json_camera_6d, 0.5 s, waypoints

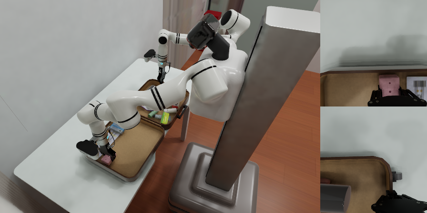R 11 -166 1350, -1 70 72, 47 -63 62, 6. L -249 245 960, 1 70 71, -88 -33 33, 36. Camera 894, 0 -70 -71
{"right": {"position": [0.011, -0.166, 1.350], "rotation": [-0.880, -0.344, 0.326, 0.474, -0.627, 0.618], "gripper": 0.006}, "left": {"position": [-0.249, 0.245, 0.960], "rotation": [-0.473, 0.632, -0.614, -0.881, -0.334, 0.334], "gripper": 0.036}}

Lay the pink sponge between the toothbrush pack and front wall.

{"right": {"position": [0.011, -0.166, 1.350], "rotation": [-0.880, -0.344, 0.326, 0.474, -0.628, 0.617], "gripper": 0.000}, "left": {"position": [-0.249, 0.250, 0.967], "rotation": [-0.475, 0.637, -0.608, -0.880, -0.336, 0.336], "gripper": 0.052}}
